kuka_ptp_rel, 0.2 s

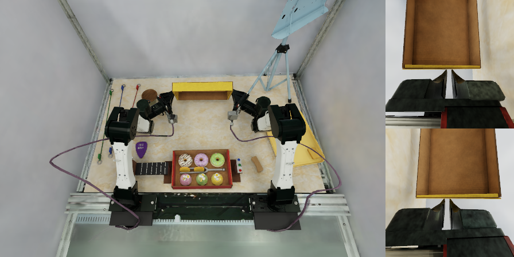R joints 4 128 57 73 -50 -92, 525 -159 129, 59 81 3, -5 0 100, 11. L joints -6 130 59 74 50 91, 522 146 132, 56 -83 4, 7 0 -100, 11. Camera -162 0 960, 50 4 -87, 1 -100 -4

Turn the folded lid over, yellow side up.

R: PTP_REL {A1 -0.05, A2 -0.07, A3 -0.11, A4 0.02, A5 -0.03, A6 0.00}
R: GRIP(10.0)
L: PTP_REL {A1 0.04, A2 0.01, A3 0.00, A4 0.10, A5 0.09, A6 0.16}
L: GRIP(10.1)
